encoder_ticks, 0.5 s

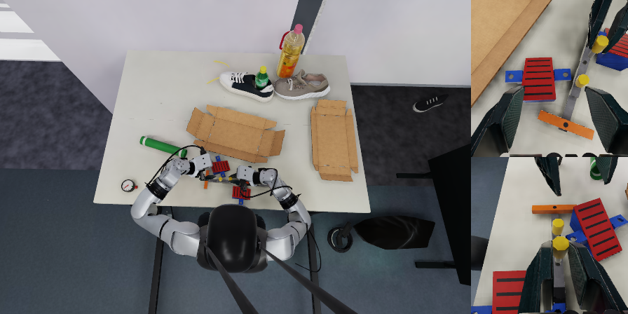R joints -30 -36 25 -20 22 39 55, 239 19 69, 2 88 -47, 100 -3 -1, 13. L joints -38 68 -26 -20 -41 46 -51, 272 98 84, 21 -68 -70, -95 -30 1, 59. Camera 14 4 1000, 33 0 -95, 6 -100 2
1707,1634,2332,1826,2301,2487,2673,13,1617,2821,1747,1825,1586,2568,1464,59

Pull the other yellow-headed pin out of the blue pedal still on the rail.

1712,1645,2348,1838,2285,2470,2664,0,1627,2814,1739,1892,1616,2529,1458,60
